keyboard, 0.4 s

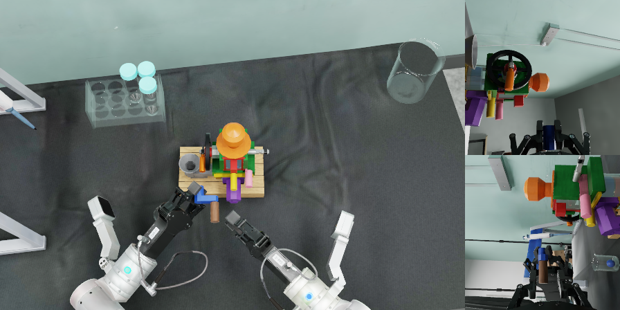R 5 926 327, -72 -9 69, -4 99 9, 29. L -63 915 379, 64 -30 71, -33 -94 -9, 15. Camera 1083, 0 90 44, 100 0 0

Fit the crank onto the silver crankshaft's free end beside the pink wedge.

R> a6 r1 w6 q1 j1 L> x15
